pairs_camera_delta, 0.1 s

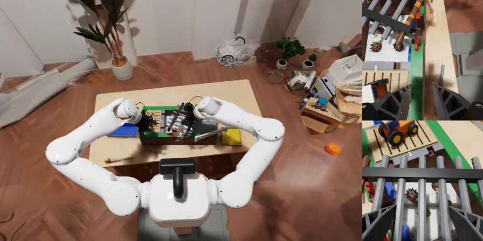R 20 -7 1264, -51 22 83, 42 -78 46, 64. L -167 48 1187, 41 40 82, 1 89 -45, 23. Camera 1273, -2 -52 -86

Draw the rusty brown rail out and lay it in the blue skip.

R: position x=+6 y=-3 z=-6 rotation rx=+0.1 ry=-3.8 rz=-6.9 grip=-17 | L: position x=+32 y=+4 z=+2 rotation rx=+1.9 ry=-2.4 rz=+1.9 grip=-1
